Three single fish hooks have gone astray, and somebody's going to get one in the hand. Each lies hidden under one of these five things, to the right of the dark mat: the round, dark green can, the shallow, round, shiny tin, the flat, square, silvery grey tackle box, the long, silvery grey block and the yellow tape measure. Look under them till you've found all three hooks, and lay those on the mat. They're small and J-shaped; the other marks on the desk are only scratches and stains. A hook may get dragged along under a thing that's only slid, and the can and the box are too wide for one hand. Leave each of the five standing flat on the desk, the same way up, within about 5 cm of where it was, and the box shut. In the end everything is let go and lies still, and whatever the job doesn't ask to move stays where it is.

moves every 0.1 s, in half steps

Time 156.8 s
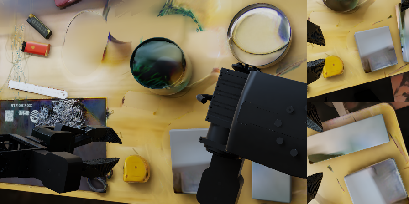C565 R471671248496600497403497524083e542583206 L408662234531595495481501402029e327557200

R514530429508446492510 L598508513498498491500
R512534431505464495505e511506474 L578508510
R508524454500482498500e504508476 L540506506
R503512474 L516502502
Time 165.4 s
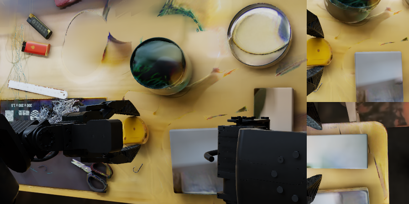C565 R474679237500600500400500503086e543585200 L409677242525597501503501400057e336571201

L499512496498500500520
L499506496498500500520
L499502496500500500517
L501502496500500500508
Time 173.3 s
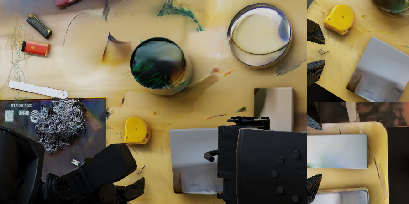C565 R474679237500600500400500503086e543585200 L408676222510599505552500414033e339575201

hold
hold
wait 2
L498502500500500500488
L496506499500500500488
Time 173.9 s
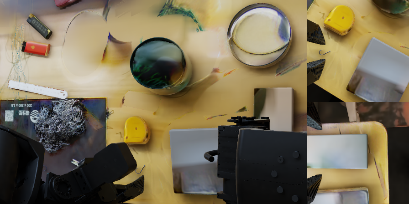C565 R474679237500600500400500503086e543585200 L408676222509599506552500414028e339575201

L495508497500500500490
L495508495
L497506495
L499506498
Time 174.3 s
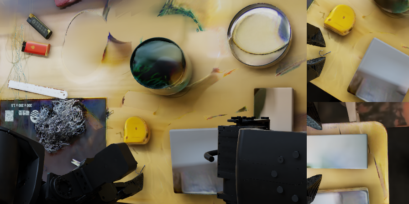C565 R474679237500600500400500503086e543585200 L407677222509599506552500414022e339575200

L499508498e501494511
L499508496e501494513
L496506499
L500500500
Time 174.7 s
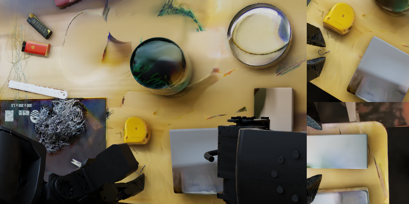C565 R474679237500600500400500503086e543585200 L408678222510599506552500414022e339574202

hold
L500498500
hold
hold
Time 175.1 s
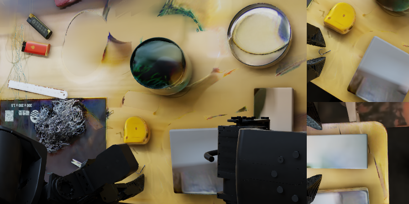C565 R474679237500600500400500503086e543585200 L407678221509599506552500414022e339574202

hold
L500500502500500498495
L500500502500500498495
L498500500500500500480
L499500498500500500482
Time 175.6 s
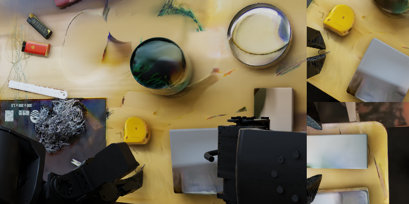C565 R474679237500600500400500503086e543585200 L407678222510599506552500415011e338574202

L501502496500500500489
L501502494498502500492
L499502496498500500492
L499502496500500500492
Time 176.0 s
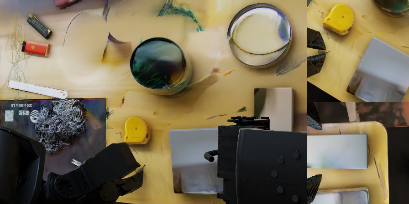C565 R474679237500600500400500503086e543585200 L408678222510599506552500414009e338574202

hold
hold
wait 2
L469484494500504500492
L438466490500510500492
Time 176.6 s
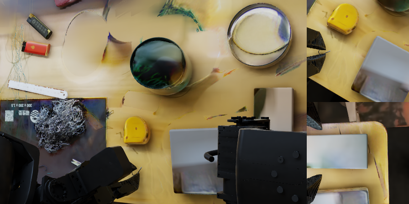C565 R474679237500600500400500503086e543585200 L404676220510599505550499413009e335570200

L394462493500520502492
L372464492501530502492
L355480487501534502492
L358494480500534502492
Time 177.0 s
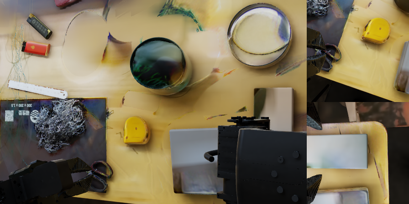C565 R474679237500600500400500503086e543585200 L379671220511599504529501404009e322550193

L361508477497526503492
L374514478497518503492
L413522486500508502492
L452526488
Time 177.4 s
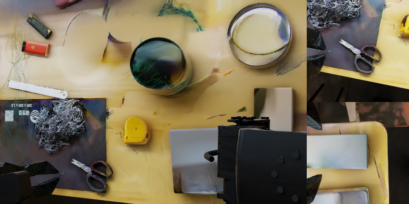C565 R474679237500600500400500503086e543585200 L359674216511599502519500402009e317539185

L485516496500500500516
L496506501500500502516
L501500502500502500513
L501500502500502500506
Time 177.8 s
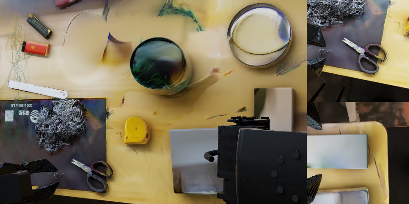C565 R474679237500600500400500503086e543585200 L358675216511599501518500402023e318539185

hold
hold
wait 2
L520484511
L540470521501502496500
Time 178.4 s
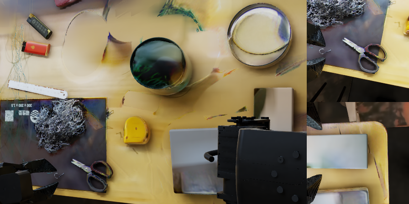C565 R474679237500600500400500503086e543585200 L359674216510599501518499402024e318540185

L578460541504506491511
L594458551502508492511
L615470560503512488529
L617484565505512487524
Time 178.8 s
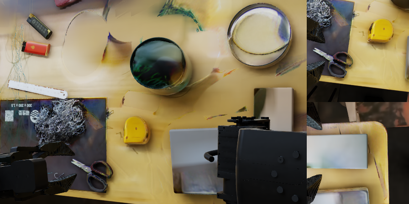C565 R474679237500600500400500503086e543585200 L378668226516599501512499401043e320545191

L615496560503512488536
L615500560503512488525
L605514558502510490524e544572544
L594524553502508492514e552574540
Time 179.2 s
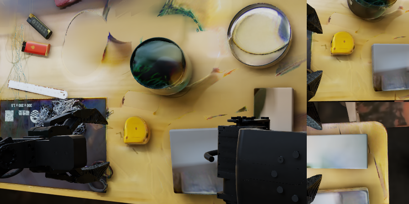C565 R474679237500600500400500503086e543585200 L400669237523597501504500400076e328558202

L576532534500504494508
L559532528
L529518516
L511504505
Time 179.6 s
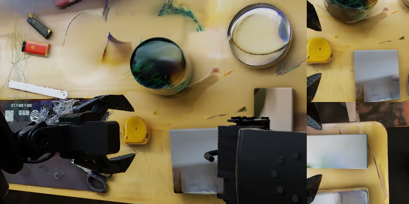C565 R474679237500600500400500503086e543585200 L410674241525597500502500400082e335567207

hold
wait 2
L498516508502502500500
L495532511
L497526503500502500460
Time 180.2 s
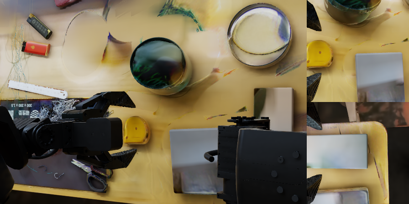C565 R474679237500600500400500503086e543585200 L409677244525597502502501400079e336567207

L499510498498502500460
L503502495498502500464
L502500499500500500481
L502500499500500500484
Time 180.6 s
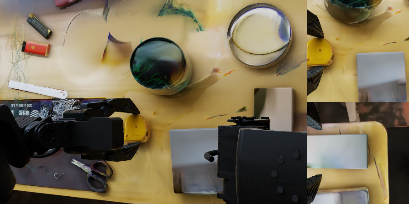C565 R474679237500600500400500503086e543585200 L409678243525597501501501400057e336567207

L502500499500500500484
L502484478500500500484
L502468459
L501478418
